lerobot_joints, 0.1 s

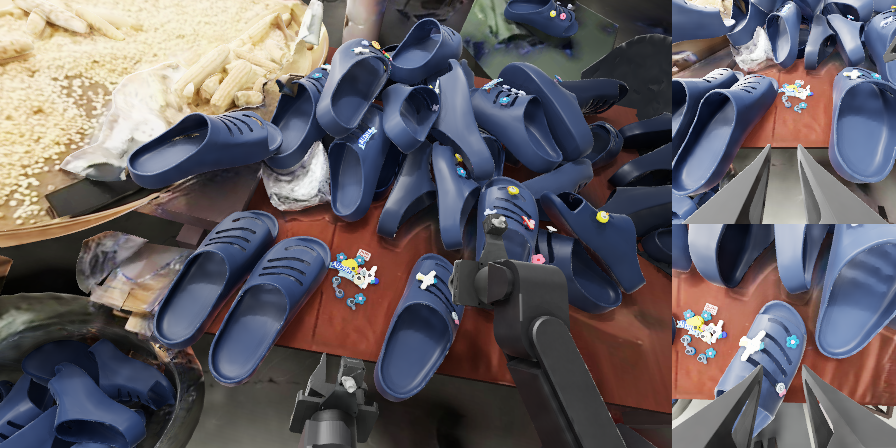R joints -40 15 22 -72 -18 -27 86, 581 -256 125, 36 -9 -93, -21 -98 1, 44. L joints 21 -5 -49 93 6 34 -50, 483 -15 111, 83 -19 -53, -26 -96 -7, 30. Camera 407 60 645, 50 -17 -85, -13 -98 12
{"right_j1.pos": -40.3, "right_j2.pos": 15.3, "right_j3.pos": 22.4, "right_j4.pos": -71.8, "right_j5.pos": -18.0, "right_j6.pos": -26.7, "right_j7.pos": 85.7, "right_grip.pos": 44, "left_j1.pos": 21.0, "left_j2.pos": -4.7, "left_j3.pos": -48.9, "left_j4.pos": 92.7, "left_j5.pos": 5.8, "left_j6.pos": 33.7, "left_j7.pos": -50.1, "left_grip.pos": 30}

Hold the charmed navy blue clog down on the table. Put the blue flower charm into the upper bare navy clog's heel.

{"right_j1.pos": -44.5, "right_j2.pos": 14.0, "right_j3.pos": 19.9, "right_j4.pos": -62.5, "right_j5.pos": -21.1, "right_j6.pos": -32.1, "right_j7.pos": 85.4, "right_grip.pos": 45, "left_j1.pos": 24.3, "left_j2.pos": -1.5, "left_j3.pos": -50.4, "left_j4.pos": 86.0, "left_j5.pos": 7.5, "left_j6.pos": 27.3, "left_j7.pos": -44.0, "left_grip.pos": 32}
